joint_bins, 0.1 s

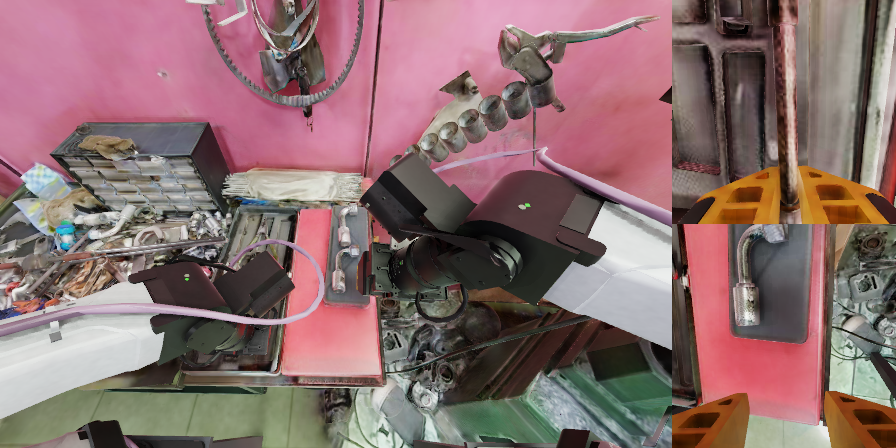R joints 47 86 76 -59 2 47, 235 -67 179, 26 24 -93, 2 -97 -24, 39. L joints -46 82 48 -52 -11 -46, 186 164 62, 19 9 -98, 1 -100 -9, 9. Camera 57 1 557, 61 1 -79, 1 -100 -1

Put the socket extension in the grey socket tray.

128 128 128 128 128 128 107 128 130 126 132 128 128 0
